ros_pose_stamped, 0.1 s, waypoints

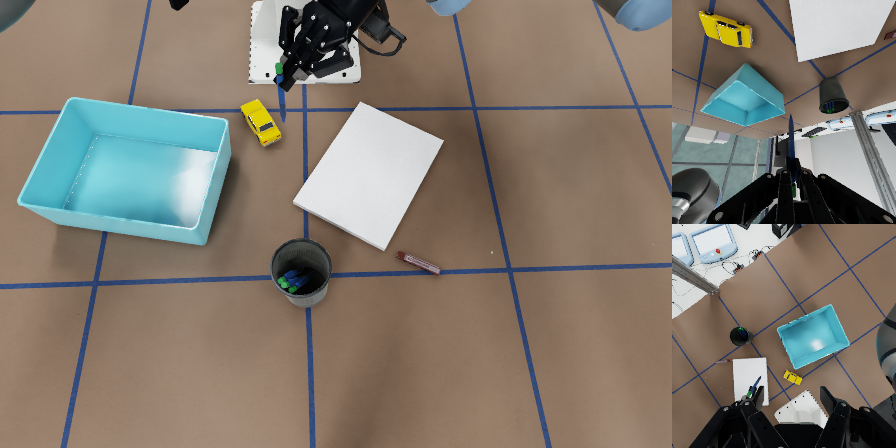R 404 -172 461, 0 0 -100, -58 -81 0, 87. L 400 -33 315, 57 -65 -50, 75 66 0, 10. Camera 847 -9 802, -41 7 -91, 6 100 5
right_pose: {position: {x: 0.4043, y: -0.1724, z: 0.4614}, orientation: {x: 0.952, y: -0.307, z: 0.000, w: 0.000}}
right_gripper: {position: 0.0873}
left_pose: {position: {x: 0.3998, y: -0.0334, z: 0.3148}, orientation: {x: 0.356, y: 0.789, z: -0.205, w: 0.456}}
left_gripper: {position: 0.0103}

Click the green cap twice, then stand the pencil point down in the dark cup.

right_pose: {position: {x: 0.4038, y: -0.1715, z: 0.4610}, orientation: {x: 0.953, y: -0.303, z: 0.002, w: -0.004}}
right_gripper: {position: 0.0876}
left_pose: {position: {x: 0.4518, y: -0.0401, z: 0.2831}, orientation: {x: 0.353, y: 0.793, z: -0.204, w: 0.453}}
left_gripper: {position: 0.0003}
